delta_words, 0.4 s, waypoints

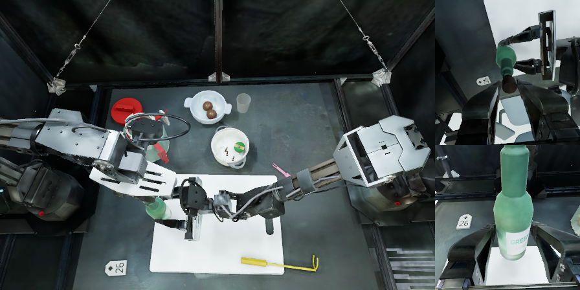R -153 695 159, -98 21 2, 1 -1 100, 47. L -157 565 158, -1 100 1, 98 1 -21, 20. Camera 811, -1 90 44, 100 1 0

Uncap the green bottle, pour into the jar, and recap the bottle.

R right 0 close 46 L left 1 down 4 away 2 tipaway 0 close 20
